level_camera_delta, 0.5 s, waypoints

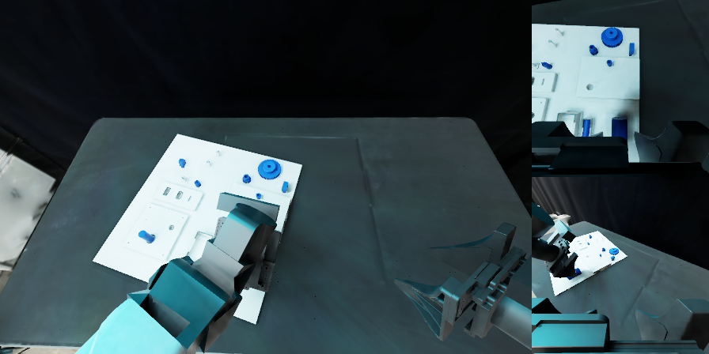R 218 369 54, -48 53 70, 83 0 56, 73. L -50 481 83, 13 86 49, 96 0 -27, 59. Camera 530, -2 86 51, 100 3 0

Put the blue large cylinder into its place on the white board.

R499500500499501500500 L499517500498500500499
